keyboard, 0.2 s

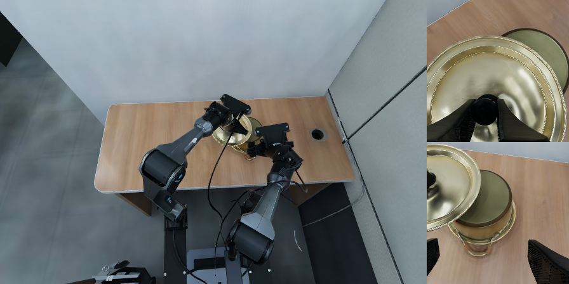R 182 763 397, -10 77 63, 99 -1 17, 91. L 66 781 485, 23 90 36, 84 0 -55, 23. Camera 931, -1 88 47, 100 1 0

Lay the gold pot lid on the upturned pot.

L> d34 f9 w9 e3 j1 x23
